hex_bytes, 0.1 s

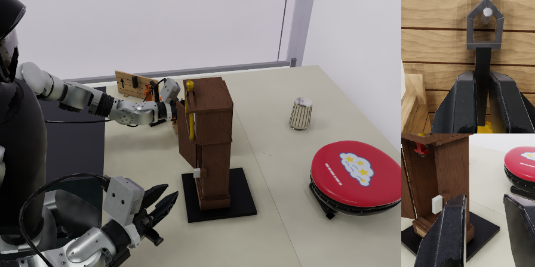R -59 459 414, 65 -1 76, 76 0 -65, 21. L -9 586 869, 94 5 35, 35 0 -94, 7. Camera 679, 0 63 78, 100 1 0

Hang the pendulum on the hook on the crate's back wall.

800800800800800800BDC7FD8057FF800800800C05
